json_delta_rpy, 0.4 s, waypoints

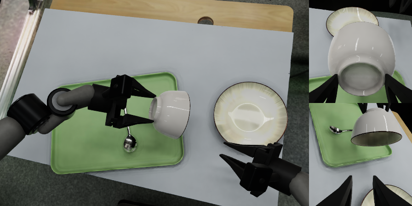R 414 -161 139, 32 87 -38, 92 -19 34, 25. L 486 20 142, 4 -87 -49, -100 -8 6, 57. Camera 349 -105 717, 25 19 -95, 16 -98 -15

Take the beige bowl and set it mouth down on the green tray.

{"right": {"position": {"x": -0.5, "y": -46.7, "z": -17.0}, "rotation": {"roll": -19.0, "pitch": -9.7, "yaw": -0.2}, "grip": 0.29}, "left": {"position": {"x": 4.8, "y": 18.3, "z": -11.0}, "rotation": {"roll": 20.1, "pitch": 0.1, "yaw": 4.3}, "grip": 0.18}}
